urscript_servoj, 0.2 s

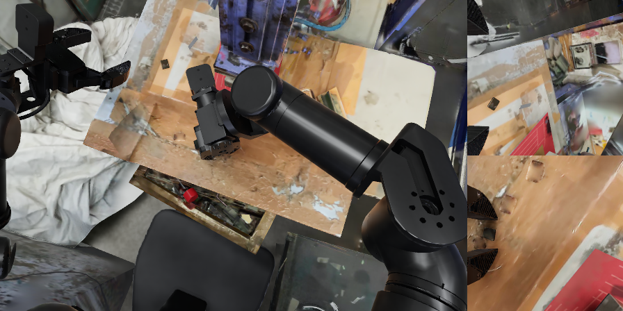R joints -83 -9 100 -77 -149 55 -64, 366 43 12, -1 0 -100, 62 -79 0, 37. L joints 3 24 19 -137 7 77 -34, 473 327 120, 77 -24 -60, -30 -96 0, 105. Camera 227 -41 760, 18 6 -98, 36 -93 1
servoj([-1.4451, -0.1645, 1.7441, -1.3516, -2.6034, 0.9595, -1.1245]) # right
rq_move(165) # right
servoj([0.0441, 0.4161, 0.3237, -2.3988, 0.1187, 1.3435, -0.5971]) # left
rq_move(0) # left

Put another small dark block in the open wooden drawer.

servoj([-1.4400, -0.1638, 1.7418, -1.3573, -2.6011, 0.9525, -1.1266]) # right
rq_move(255) # right
